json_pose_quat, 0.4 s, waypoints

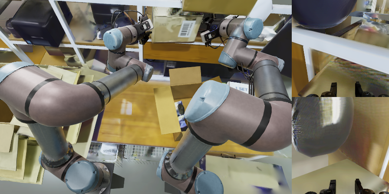R 753 -234 520, 71 44 -55, -59 -5 -81, 33. L 731 31 511, 79 -47 -40, 47 4 88, 32. Camera -17 3 1090, 49 3 -87, 8 -100 1
{"right": {"position": [0.753, -0.234, 0.520], "rotation": [0.442, -0.703, 0.529, -0.173], "gripper": 0.033}, "left": {"position": [0.731, 0.031, 0.511], "rotation": [0.512, 0.663, 0.509, 0.201], "gripper": 0.032}}

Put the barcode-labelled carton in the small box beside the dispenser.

{"right": {"position": [0.749, -0.230, 0.522], "rotation": [0.442, -0.704, 0.528, -0.174], "gripper": 0.032}, "left": {"position": [0.727, 0.025, 0.514], "rotation": [0.511, 0.666, 0.505, 0.200], "gripper": 0.033}}
